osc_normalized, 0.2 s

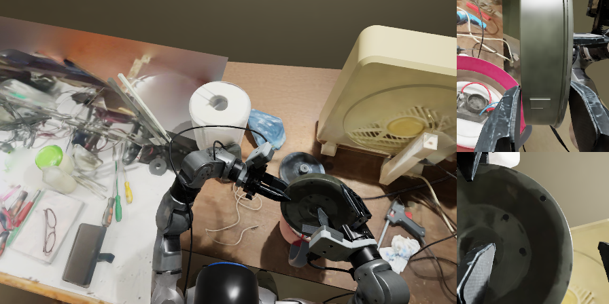R 214 -188 371, 91 30 -28, 38 -36 85, 74. L 244 -112 308, -38 -92 -5, -78 29 55, 30. Camera 41 2 937, 43 3 -90, 5 -100 0

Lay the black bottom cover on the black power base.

[0.018, -0.151, -0.088, 0.225, 0.021, -0.097, -0.76, 0.027, 0.029, -0.006, 0.000, -0.036, 0.092, 1.00]
